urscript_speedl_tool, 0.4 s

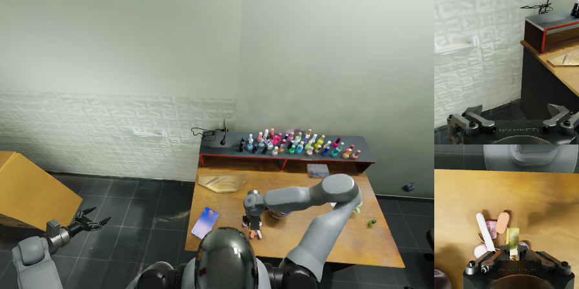R 146 1194 368, 1 100 0, -100 1 6, 13. L -587 988 376, 39 57 72, 88 0 -47, 102. Camera 1272, -2 78 62, 100 3 0

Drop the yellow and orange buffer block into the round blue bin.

speedl(in_tool([-0.079, -0.127, -0.153, -0.01, 0.00, 0.39]), a=5) # right
rq_move(255) # right
speedl(in_tool([0.000, 0.000, 0.000, 0.00, 0.00, 0.00]), a=5) # left
rq_move(0) # left
